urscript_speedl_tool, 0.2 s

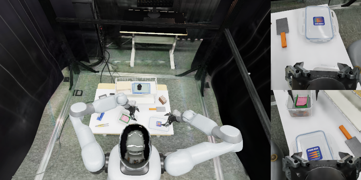R 266 1303 563, -53 81 25, 41 -2 91, 98. L 41 1305 601, 48 87 -12, -25 1 -97, 93. Camera 1406, 1 82 57, 100 -1 0

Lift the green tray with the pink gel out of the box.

speedl(in_tool([0.144, -0.016, 0.033, -0.17, 0.12, 0.27]), a=5) # right
rq_move(7) # right
speedl(in_tool([-0.129, 0.014, -0.061, -0.07, -0.27, 0.17]), a=5) # left
rq_move(34) # left
